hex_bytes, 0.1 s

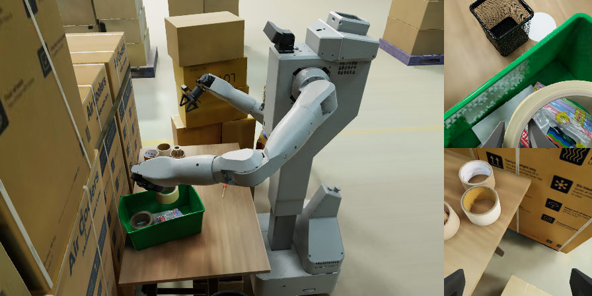R -226 940 1805, -66 65 -39, -51 0 86, 79. L -272 967 1113, 16 81 56, 96 2 -29, 18. Camera 1161, 0 56 83, 100 0 0

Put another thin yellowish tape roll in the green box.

8008008008008008001BF7947EB82C80180580BFFF
